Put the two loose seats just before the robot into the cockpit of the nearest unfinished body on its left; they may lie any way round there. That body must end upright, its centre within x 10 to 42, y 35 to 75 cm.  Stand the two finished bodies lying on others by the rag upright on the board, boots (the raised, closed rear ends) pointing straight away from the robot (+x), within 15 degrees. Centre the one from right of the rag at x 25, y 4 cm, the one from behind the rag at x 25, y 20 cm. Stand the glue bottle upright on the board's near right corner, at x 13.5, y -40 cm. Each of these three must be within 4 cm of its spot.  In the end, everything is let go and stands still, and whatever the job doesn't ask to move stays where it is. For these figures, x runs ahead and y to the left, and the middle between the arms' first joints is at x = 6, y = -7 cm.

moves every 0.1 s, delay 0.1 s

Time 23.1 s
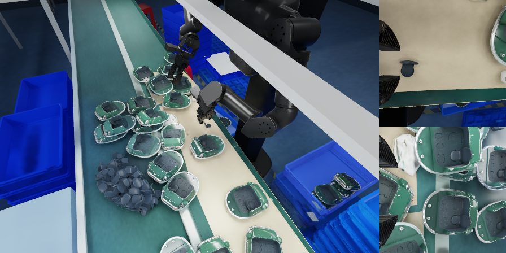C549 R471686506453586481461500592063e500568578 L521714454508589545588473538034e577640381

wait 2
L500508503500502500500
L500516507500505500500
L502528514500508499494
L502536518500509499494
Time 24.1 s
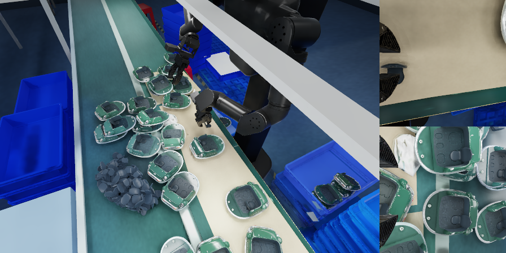C549 R471686506454586481461500592063e500568578 L522731461513590542592474528029e571642388

L503508505501500500472
L502502502501500500472
L501500501500500500482
hold
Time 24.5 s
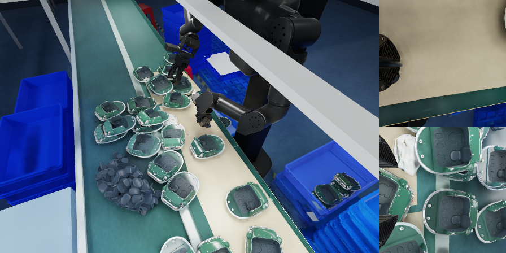C549 R471686506454586481461500592063e500568578 L523734463513589543592473528005e572642390

hold
hold
L501494500
L501487500
L500475501
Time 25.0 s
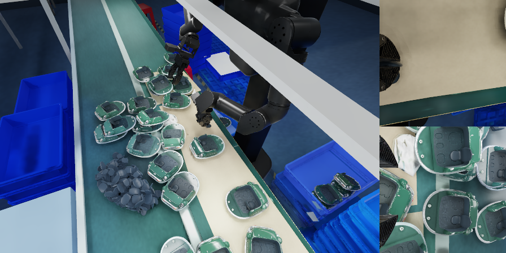C549 R471686506454586481461500592063e500568578 L523733463513590542592473528005e572642390

L499467501
L498469502
L499475502
L500487501
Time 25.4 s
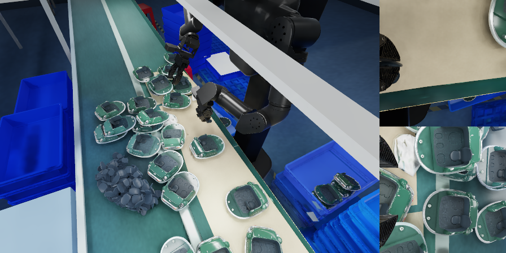C549 R471686506454586481461500592063e500568578 L523722463513590542592473528005e571641387

L499495501
hold
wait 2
L502496493
L505493485
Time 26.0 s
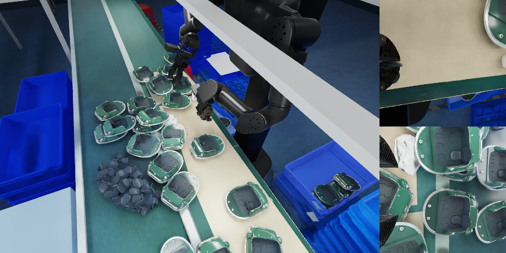C549 R471686506454586481461500592063e500568578 L523719463513589543592473528005e572641385

L509488469
L511482458
L514481448
L516481444501499500496
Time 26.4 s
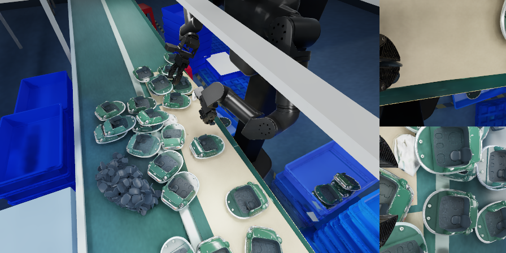C549 R471686506454586481461500592063e500568578 L527714449513590542592473528005e578636374

L518485440
L518489439
L519493438
L518495437500498500496
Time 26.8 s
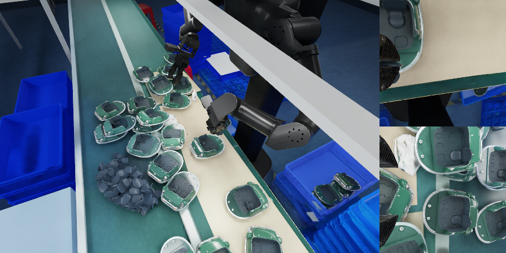C549 R471686506454586481461500592063e500568578 L535709424513589543592473528005e591624357

L518496437
L518496436
L519499434
L519500434
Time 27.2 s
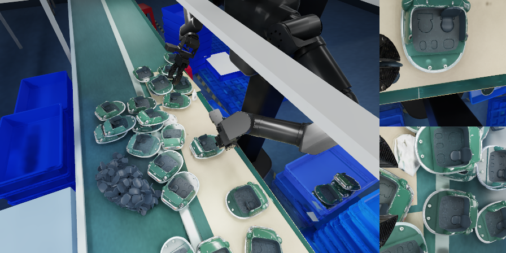C549 R471686506454586481461500592063e500568578 L542706399512589544592473528005e601606345

L520502434498498500496
L520503434
L521505434
L520506434
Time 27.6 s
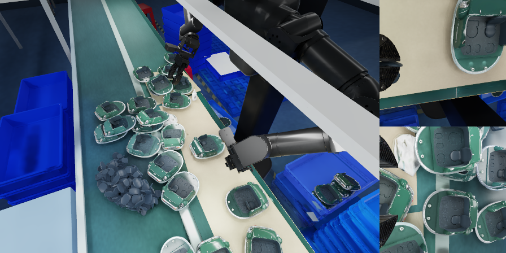C549 R471686506454586481461500592063e500568578 L550707373511589544592474529005e604591339

L519510439
L517513444500498499496
L511525464
L504535479
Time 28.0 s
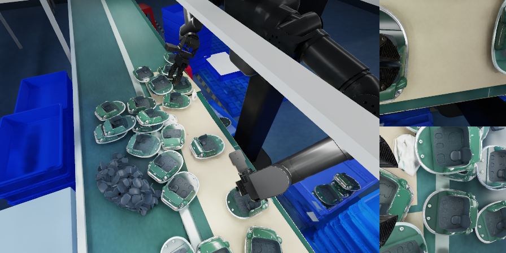C549 R471686506454586481461500592063e500568578 L558712350512589544591473530005e604591339

L499530495
L499522497
L498515498
L499512499
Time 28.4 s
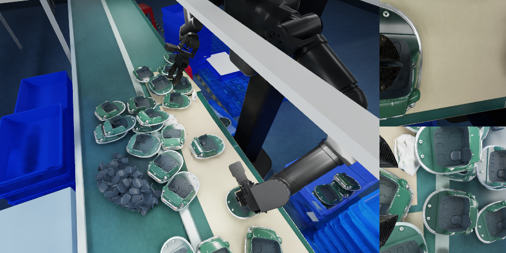C549 R471686506454586481461500592063e500568578 L558723347512589544591473531005e603603344

L499506500
L500502500
hold
hold
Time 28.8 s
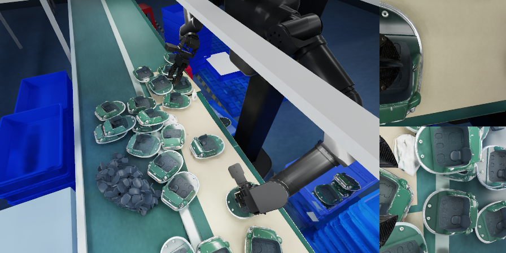C549 R471686506454586481461500592063e500568578 L558725347512589544591473531005e602606345

hold
L500500500500500500514
L500500500500500500512
L500500500500500500509
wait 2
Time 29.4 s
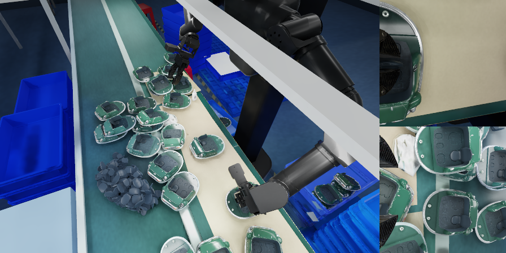C549 R471686506454586481461500592063e500568578 L558725347512589544591473531016e602605345

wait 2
L499492500
L497483499
L494467498
L492455499
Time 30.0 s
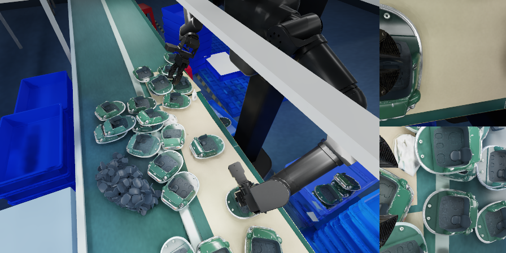C549 R471686506454586481461500592063e500568578 L557720347512589544591473531016e603601343

L483460512499495501500
L476471525499489501500
L470482543501485501500
L463488550500481502500
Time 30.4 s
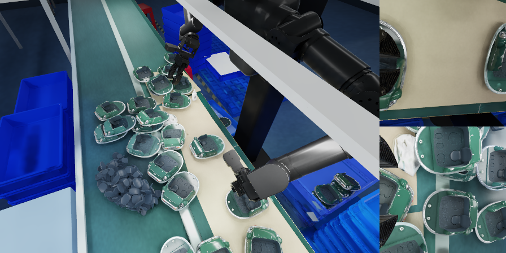C549 R471686506454586481461500592063e500568578 L548706352505590543587475543016e605588338

L460489556500479503500
L459489556500479503500
L459489555500480503500
L456487555501480503500
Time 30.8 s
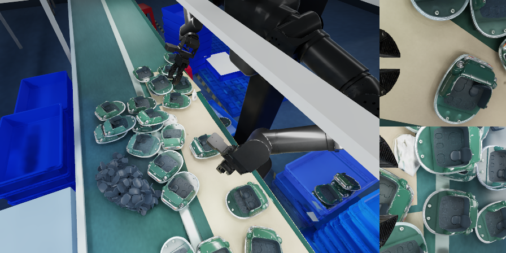C549 R471686506454586481461500592063e500568578 L532703373488591540569478569016e605594341

L455487555501479503500
L454487555500479504500
L455487554500479504500
L454488554501478504500
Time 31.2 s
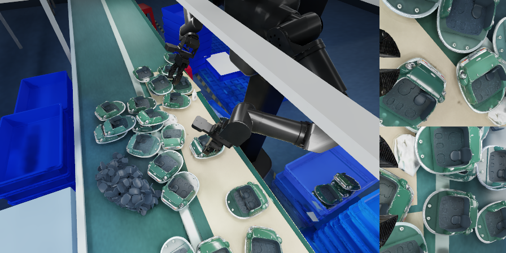C549 R471686506454586481461500592063e500568578 L515700394473591532544482588016e602618355

L455489554501478504500
L456490555501478503500
L457493553501478503509
L455496553500475502509e471520579
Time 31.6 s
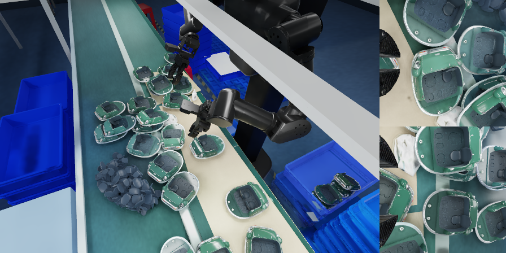C549 R471686506454586481461500592063e500568578 L497696414460589520515485598017e592640386

L458495564503477502513e476510575
L462499557501479501509
L462500557501479502513
L461501557501480502509
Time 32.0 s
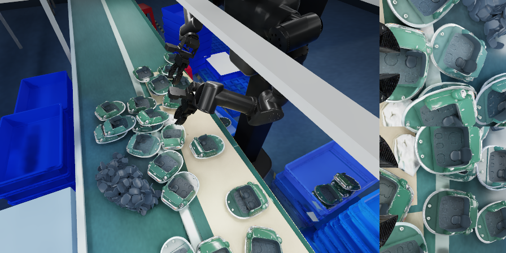C549 R471686506454586481461500592063e500568578 L478694435452588503479485597031e580644411

L465502552500483501512e451497487
L467501547498484502508e437491482
L476501532497489502507
L484501522497494501500
